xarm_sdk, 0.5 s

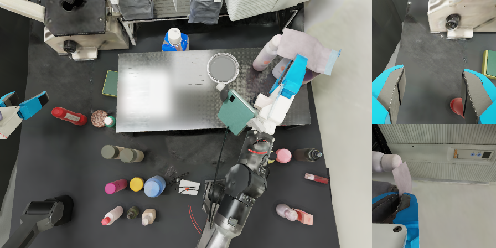R 326 -478 334, 84 -53 -14, 12 -8 99, 3. L 358 271 178, 71 0 -71, -1 -100 0, 79. Camera 120 -193 855, 15 0 -99, -10 -100 -1
right.set_servo_cartesian([325.9, -478.1, 333.8, 98.1, -0.4, 57.9])
right.set_gripper_position(18)
left.set_servo_cartesian([357.7, 271.2, 177.9, -179.6, -45.1, -0.9])
left.set_gripper_position(431)

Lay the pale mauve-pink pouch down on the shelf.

right.set_servo_cartesian([326.7, -476.4, 360.8, 98.2, -0.1, 58.1])
right.set_gripper_position(0)
left.set_servo_cartesian([357.8, 271.2, 178.0, -179.6, -45.1, -0.9])
left.set_gripper_position(433)
